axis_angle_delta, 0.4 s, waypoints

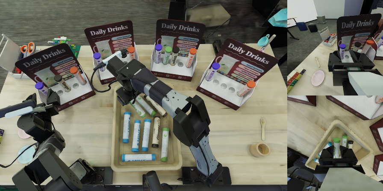R 319 73 90, 9 10 -99, 64 -77 -2, 27. L 322 454 164, 92 37 -15, 36 -93 -6, 49. Camera -13 3 844, 43 1 -90, 0 -100 -2

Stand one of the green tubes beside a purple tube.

right position: 4.0 3.3 4.7; rotation: 0.14 -0.93 -0.35 23.2; gripper: 1.0
left position: -3.4 -1.2 -0.9; rotation: -0.47 0.88 0.05 13.3; gripper: 5.0
